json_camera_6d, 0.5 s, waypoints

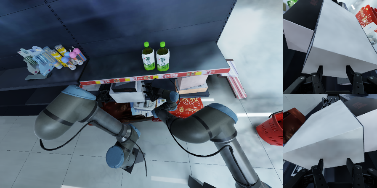R 20 -48 934, -76 -23 60, -20 -81 -55, 61. L -286 -8 979, 80 -40 43, 16 85 50, 60. Camera 1493, -19 -51 -84
{"right": {"position": [0.020, -0.048, 0.934], "rotation": [-0.614, 0.541, -0.575, -0.197, -0.810, -0.552], "gripper": 0.061}, "left": {"position": [-0.286, -0.008, 0.979], "rotation": [0.571, 0.330, -0.752, 0.161, 0.853, 0.497], "gripper": 0.060}}

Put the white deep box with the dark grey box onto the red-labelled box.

{"right": {"position": [0.012, -0.065, 0.942], "rotation": [-0.602, 0.547, -0.581, -0.197, -0.807, -0.556], "gripper": 0.060}, "left": {"position": [-0.280, -0.028, 0.991], "rotation": [0.563, 0.329, -0.758, 0.162, 0.856, 0.491], "gripper": 0.060}}
